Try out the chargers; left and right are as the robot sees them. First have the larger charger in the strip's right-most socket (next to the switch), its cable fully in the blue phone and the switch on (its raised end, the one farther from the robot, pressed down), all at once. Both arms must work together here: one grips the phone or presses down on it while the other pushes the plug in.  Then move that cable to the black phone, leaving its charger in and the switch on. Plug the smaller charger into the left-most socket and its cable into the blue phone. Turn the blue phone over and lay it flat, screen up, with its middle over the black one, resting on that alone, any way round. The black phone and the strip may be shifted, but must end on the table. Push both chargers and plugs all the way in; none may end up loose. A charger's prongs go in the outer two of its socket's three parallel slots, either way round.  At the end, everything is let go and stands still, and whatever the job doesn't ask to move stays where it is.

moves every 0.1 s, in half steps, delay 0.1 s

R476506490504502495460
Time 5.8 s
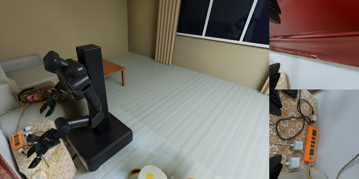C530 R278729511454557432418503558083e358660615 L316731395435559452440499580082e419691478

R451512482509506493460
R428504470509508495460e423572472
R426506469509508493460e407574467
R423506472513506495460
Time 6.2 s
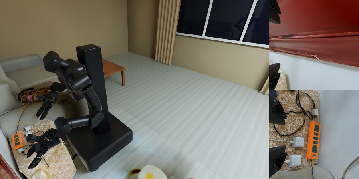C530 R270732507455564438421505562043e349670609 L316731395435559452440499580082e419691478

R426508471512506492462
R425506468510508491475
R426508471509510493490e413550428
R426508469509508493500e410538431
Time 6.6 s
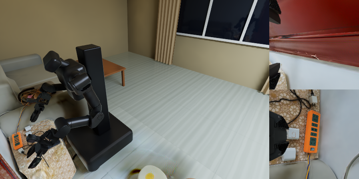C530 R256735502458573446425505566000e333684596 L316731395435559452440499580082e419691478

R423514476514506493500
R425510472512508492500
R456504481506506496500
R459508478505506493500e445502461
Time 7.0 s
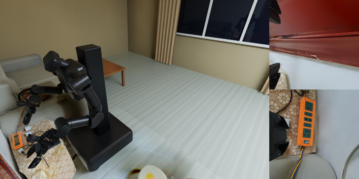C530 R243738497459580455428503570000e317690581 L316731395435559452440499580082e419691478

R449524476511506489500e427498447
R427522473514508493500
R442528469512508492500
R458530467508506491500
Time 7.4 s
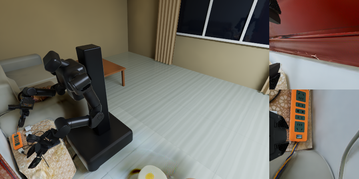C530 R234742493462585462431501573000e306690571 L316731395435559452440499580082e419691478

R468528473508504492500e447482467
R474522480507504494500e450482481
R473518491506504496500
R481514488
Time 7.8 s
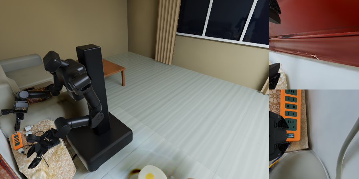C530 R226748488466589469435501576000e296687562 L316731395435559452440499580082e419691478

R485512489503502499500
R488510493503502497500
R489508491e470484500
R491508490503500499500e469484506
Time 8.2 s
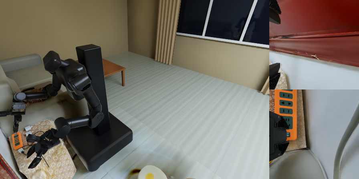C530 R224751485467590471436501576000e292685559 L316731395435559452440499580082e419691478

R487512499
R492508492503502499500
R493504495
R497500497e488494503
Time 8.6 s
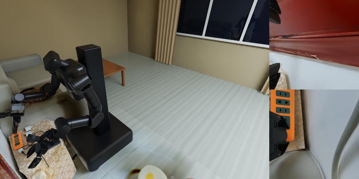C530 R222753485468591473436500577000e288683559 L316731395435559452440499580082e419691478

Re490494509
R494500504
R496498500
R496498498
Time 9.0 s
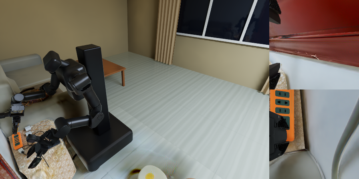C530 R222753484468591474436500577000e287683560 L316731395435559452440499580082e419691478

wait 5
R500502500
R500506500
R500512500
R499514502e488494512
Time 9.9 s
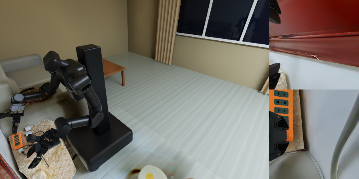C530 R222753484467591473436500577000e287683560 L316731395435559452440499580082e419691478

R503516503e489494517
R501516507
R507516503
R509518504
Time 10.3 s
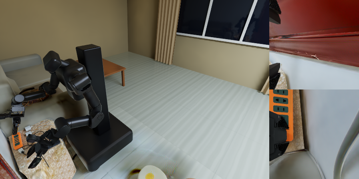C530 R222755484467590473437500577000e285682562 L316731395435559452440499580082e419691478

R510522507
R513522510
R514524513
R500500500500500500500
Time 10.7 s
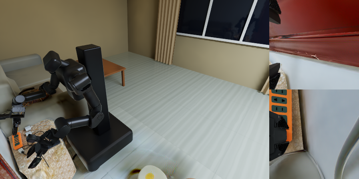C530 R221756483466590472437500577000e286682562 L316731395435559452440499580082e419691478

hold
R501502503
R502504501
R502504501
R504502502
R504502502
R513482510500500500518
R520462519499500502518
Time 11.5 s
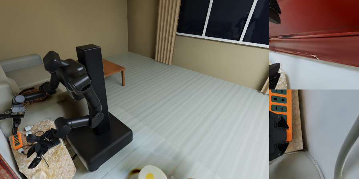C530 R221756484466590472437500578001e286682564 L316731395435559452440499580082e419691478

R531466535495502507515
R539480547493504512506
R544494549496504509500
R542492550497504512500
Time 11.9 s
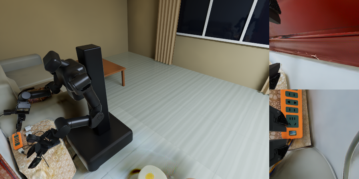C530 R227751490462588471438499578017e293685571 L316731395435559452440499580082e419691478

R541490552495506513500e554500584
R543496553495504511500e551494580
R539502547498502510500
R537502540497502507500
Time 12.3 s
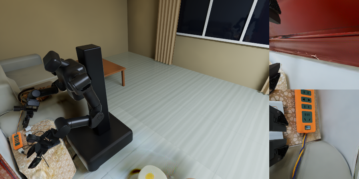C530 R236750502453583470441496581017e305686587 L316731395435559452440499580082e419691478

R531504535497502507500
R523502527498502506500
R522502520498502504500
R514506513
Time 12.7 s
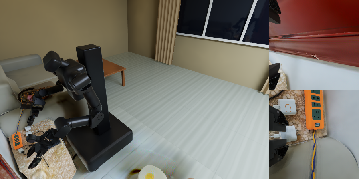C530 R241750508448580470443494582017e313684596 L316731395435559452440499580082e419691478

R511510509
R510510507
R508512508
R508512508
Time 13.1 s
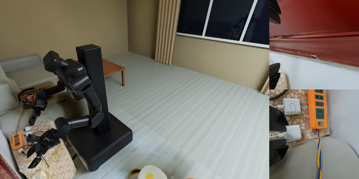C530 R243752510447579469444494582017e315683598 L316731395435559452440499580082e419691478

R507512509
R506508507
R503504503
hold
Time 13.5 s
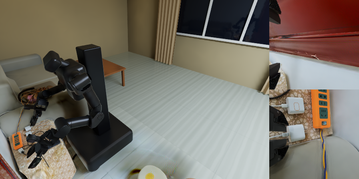C530 R245754511448579469444494582017e316682600 L316731395435559452440499580082e419691478

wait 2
R499510497
R499518497497500501500
R499518497
R500510500
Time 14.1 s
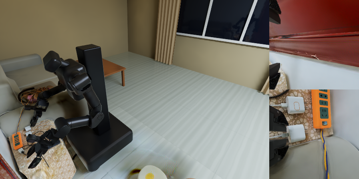C530 R244756511447579469444495582017e316682600 L316731395435559452440499580082e419691478

R500510500
R499510497
R499514497
R498512495
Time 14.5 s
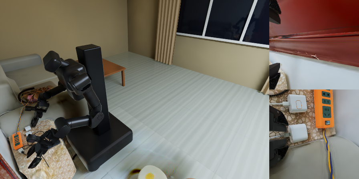C530 R244759511447579469443495582017e316683599 L316731395435559452440499580082e419691478

R497508497
R500502496
R500498496
R500498496
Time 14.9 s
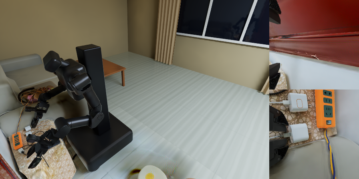C530 R244760511447579469443495582017e316683599 L316731395435559452440499580082e419691478

R499498497
R499498497
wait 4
R500498500500500500483
R500498500500500500483
R500500500500500500490
R500500500500500500490
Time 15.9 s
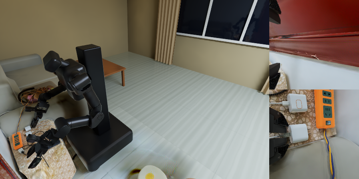C530 R244760511447579469443495582011e316683599 L316731395435559452440499580082e419691478

R500500500500500500490
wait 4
R522498499498498499490
R539496499496496498490
R546498500
R526500500
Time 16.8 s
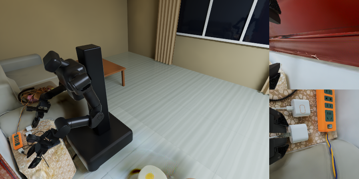C530 R249760511448579467442496582011e318682601 L316731395435559452440499580082e419691478

R520500500498498499490
R521500502496498498490
R525504502
R519504502
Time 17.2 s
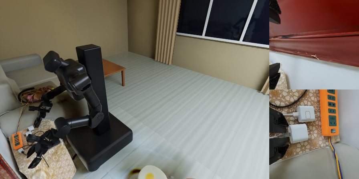C530 R252759510449578465442498581011e321681602 L316731395435559452440499580082e419691478

R517502501498498499490
R517502501
R519502502
R515502500501498498490
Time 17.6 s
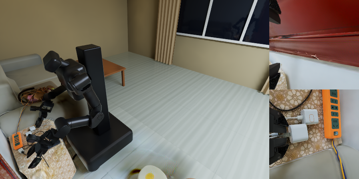C530 R256760510450578464441500581011e322680604 L316731395435559452440499580082e419691478

R508502501
hold
hold
hold
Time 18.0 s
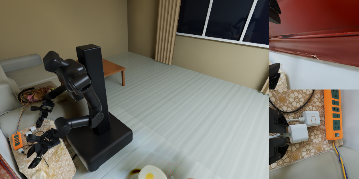C530 R257760510450579463440500580011e323680604 L316731395435559452440499580082e419691478

R502500501500500500540
R502500501500500500540
R501500503500500500537
R501500503500500500519
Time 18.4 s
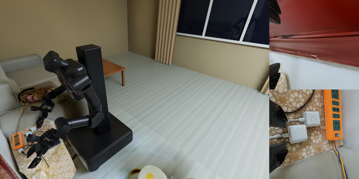C530 R258760510451579463440500580040e323680604 L316731395435559452440499580082e419691478

R500500500500500500508
hold
hold
hold
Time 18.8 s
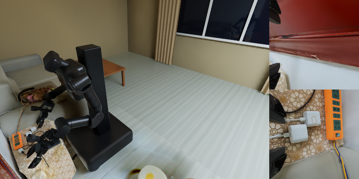C530 R258760511451579463440500580053e323680605 L316731395435559452440499580082e419691478

hold
R498498499494498508500
R498498499489498515500
R510506507486498518500
R511504505482496523500
R504510500482496523500
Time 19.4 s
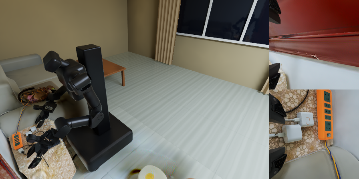C530 R256757509441567455439500579053e326678607 L316731395435559452440499580082e419691478

R495516491482498521500
R488516486487498514500
R487514486493498510500
R482506486494500508500
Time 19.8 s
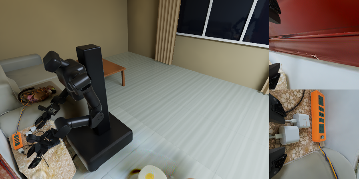C530 R254759507434552446437500578053e330679606 L316731395435559452440499580082e419691478

R490506487496500505500
R491506490496500505500
R491504490496500505500
R491506492498500506500
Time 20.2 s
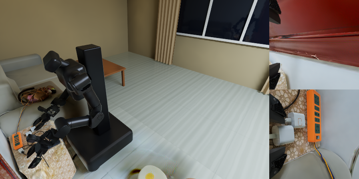C530 R251759505431547445437500578053e329681603 L316731395435559452440499580082e419691478

R491504490496498505500
R495504491
R499504497
hold
